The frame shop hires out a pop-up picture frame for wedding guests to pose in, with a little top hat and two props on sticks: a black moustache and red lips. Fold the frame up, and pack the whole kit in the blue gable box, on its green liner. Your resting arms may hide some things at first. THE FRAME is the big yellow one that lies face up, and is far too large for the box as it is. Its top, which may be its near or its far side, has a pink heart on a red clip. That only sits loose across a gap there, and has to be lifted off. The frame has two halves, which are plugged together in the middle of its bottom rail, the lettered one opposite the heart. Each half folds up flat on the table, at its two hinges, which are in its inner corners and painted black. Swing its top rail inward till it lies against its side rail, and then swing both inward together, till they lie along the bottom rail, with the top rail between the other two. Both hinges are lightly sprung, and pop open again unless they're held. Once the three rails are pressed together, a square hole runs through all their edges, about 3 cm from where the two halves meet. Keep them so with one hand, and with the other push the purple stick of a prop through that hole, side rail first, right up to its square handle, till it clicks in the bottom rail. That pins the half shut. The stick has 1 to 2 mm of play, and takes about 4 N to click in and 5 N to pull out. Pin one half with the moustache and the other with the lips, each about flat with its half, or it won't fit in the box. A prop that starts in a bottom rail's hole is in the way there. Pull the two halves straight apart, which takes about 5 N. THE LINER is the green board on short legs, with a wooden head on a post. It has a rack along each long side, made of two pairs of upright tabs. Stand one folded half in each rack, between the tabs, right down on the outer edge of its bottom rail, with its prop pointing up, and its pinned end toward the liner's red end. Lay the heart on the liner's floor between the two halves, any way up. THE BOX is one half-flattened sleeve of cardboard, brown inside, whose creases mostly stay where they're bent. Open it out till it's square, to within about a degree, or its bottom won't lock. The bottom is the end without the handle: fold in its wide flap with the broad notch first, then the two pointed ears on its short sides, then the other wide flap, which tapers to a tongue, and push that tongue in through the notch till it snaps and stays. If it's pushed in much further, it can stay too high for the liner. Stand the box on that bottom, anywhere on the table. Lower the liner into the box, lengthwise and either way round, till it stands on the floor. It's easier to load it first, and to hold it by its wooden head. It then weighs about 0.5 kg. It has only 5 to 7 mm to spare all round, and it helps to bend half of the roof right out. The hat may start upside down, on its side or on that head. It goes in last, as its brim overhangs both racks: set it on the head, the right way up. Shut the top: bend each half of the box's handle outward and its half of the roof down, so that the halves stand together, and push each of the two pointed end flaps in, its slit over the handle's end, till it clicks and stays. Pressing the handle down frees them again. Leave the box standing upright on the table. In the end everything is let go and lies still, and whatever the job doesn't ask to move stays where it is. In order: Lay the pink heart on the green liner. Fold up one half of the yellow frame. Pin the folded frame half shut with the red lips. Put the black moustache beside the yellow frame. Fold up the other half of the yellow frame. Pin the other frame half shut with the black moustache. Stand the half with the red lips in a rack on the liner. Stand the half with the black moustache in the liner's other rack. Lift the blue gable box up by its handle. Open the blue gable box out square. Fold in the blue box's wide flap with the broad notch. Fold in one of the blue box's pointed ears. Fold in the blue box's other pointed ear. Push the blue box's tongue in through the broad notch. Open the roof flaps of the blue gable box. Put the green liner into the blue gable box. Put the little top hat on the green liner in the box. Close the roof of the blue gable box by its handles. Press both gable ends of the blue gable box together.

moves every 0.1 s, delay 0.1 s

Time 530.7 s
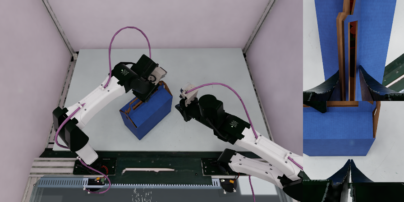C560 R521677346434538565571501571000 L491684360532589533570501429021

L500506496499500498495
L500505496
L500506496
L500506496
L499504495
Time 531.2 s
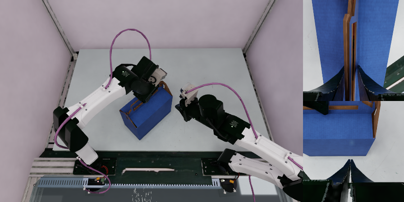C560 R521677346434538565571501571000 L492687360532589533570501429018

L499502495
L499500495499501498492
L498500495499500498492
L498500494499501498489
L498500495499500498491
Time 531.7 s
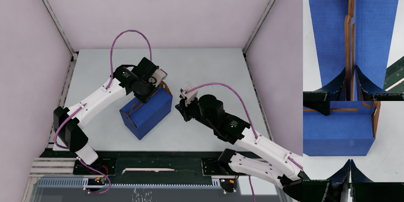C560 R521677346434538565571501571000 L492687360533589532570500429008

L498499495499501499493
L497497495500500499494
L497496495500500499495
L497497495500500499495
L497497496
L497497496
L497496496
L497496496
L497496496
L497496496
L497496496
L497496495
L497496495
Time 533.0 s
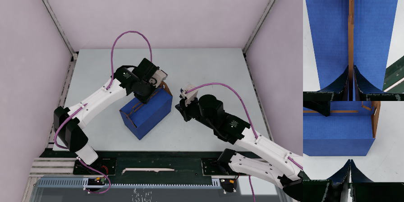C560 R521677346434538565571501571000 L492688360533589532570500429006

L498496496
L498496497
L498496497
L498496497
L498496497
L498496497
L498496497
L499496498
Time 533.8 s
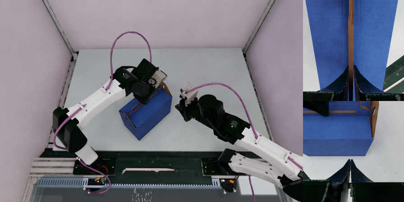C560 R521677346434538565571501571000 L492688359533589532570500429006

L500496499
L500496500
L500496500
L500496500
L500496499
L500496499
L500496500
L500496500
L500496500
L500496499500501499517
L500496500500500499517
L500497499500501499515
hold
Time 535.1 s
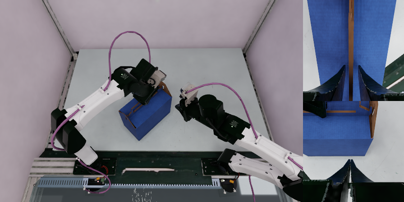C560 R521677346434538565571501571000 L491686358534588533570500429021

L503504502
L503505502
L503505502
L503505502
L503505502
L503490502
L502475501
L502464501
